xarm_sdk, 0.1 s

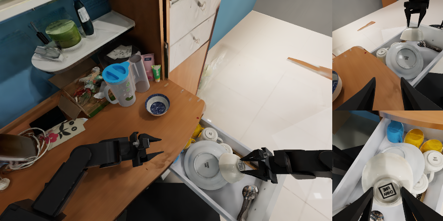R 320 -255 59, 9 66 -74, 97 -21 -7, 43. L 368 60 144, 26 -86 -43, -96 -20 -18, 39. Base. Camera 218 26 646, 50 2 -86, 1 -100 -2
right.set_servo_cartesian([320.1, -254.5, 58.9, -174.5, -41.8, 74.1])
right.set_gripper_position(365)
left.set_servo_cartesian([367.7, 60.3, 143.5, -157.8, -62.4, -98.0])
left.set_gripper_position(328)
base.move(0.0, 0.0, 0.0)

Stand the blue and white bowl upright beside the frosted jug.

right.set_servo_cartesian([323.9, -225.5, 72.5, -173.7, -49.9, 74.9])
right.set_gripper_position(0)
left.set_servo_cartesian([351.0, 56.7, 147.2, -157.0, -68.3, -98.2])
left.set_gripper_position(342)
base.move(-0.2, 0.1, 0.0)
